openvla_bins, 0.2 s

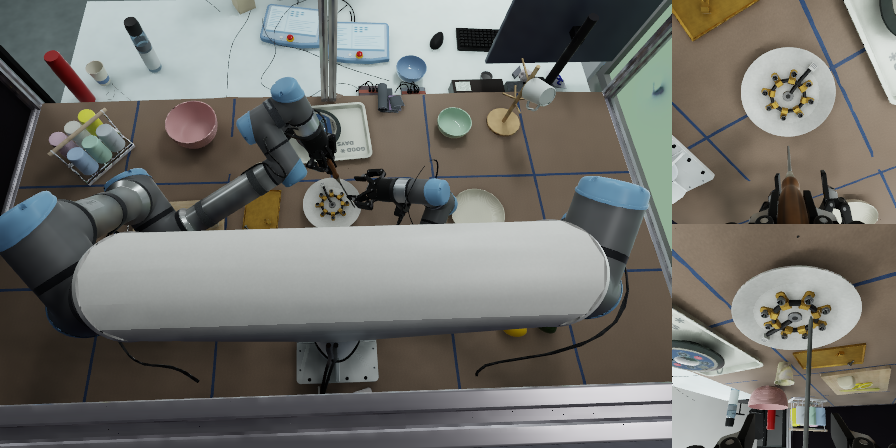R 56 -119 1375, -79 -10 61, -36 87 -33, 69. L -17 -174 1289, 36 53 77, 48 -81 34, 25. Camera 1438, 1 -37 -93

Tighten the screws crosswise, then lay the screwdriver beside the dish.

152 141 144 123 132 115 203 128 128 128 128 128 128 1
